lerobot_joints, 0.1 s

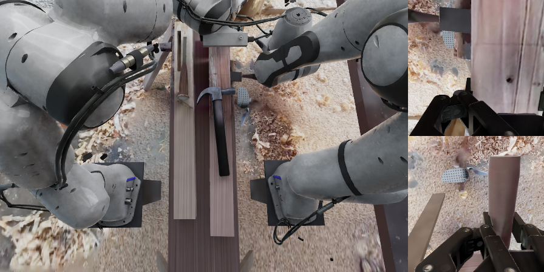R joints -5 12 14 -152 -9 163 -68, 413 -256 20, -1 0 -100, -99 12 1, 31. L joints -40 24 1 -111 2 138 -41, 495 -65 124, 6 0 -100, 1 100 0, 72. Camera -11 -13 888, 21 1 -98, -1 -100 -1
{"right_j1.pos": -5.3, "right_j2.pos": 12.3, "right_j3.pos": 13.7, "right_j4.pos": -151.6, "right_j5.pos": -9.0, "right_j6.pos": 163.2, "right_j7.pos": -67.5, "right_grip.pos": 35, "left_j1.pos": -40.1, "left_j2.pos": 23.6, "left_j3.pos": 1.2, "left_j4.pos": -111.2, "left_j5.pos": 2.3, "left_j6.pos": 137.5, "left_j7.pos": -41.1, "left_grip.pos": 81}

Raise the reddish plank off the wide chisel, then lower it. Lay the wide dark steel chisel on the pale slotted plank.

{"right_j1.pos": -6.2, "right_j2.pos": 11.5, "right_j3.pos": 13.7, "right_j4.pos": -152.1, "right_j5.pos": -8.6, "right_j6.pos": 163.1, "right_j7.pos": -69.1, "right_grip.pos": 0, "left_j1.pos": -40.1, "left_j2.pos": 23.0, "left_j3.pos": 1.6, "left_j4.pos": -110.3, "left_j5.pos": 2.4, "left_j6.pos": 136.9, "left_j7.pos": -41.5, "left_grip.pos": 36}
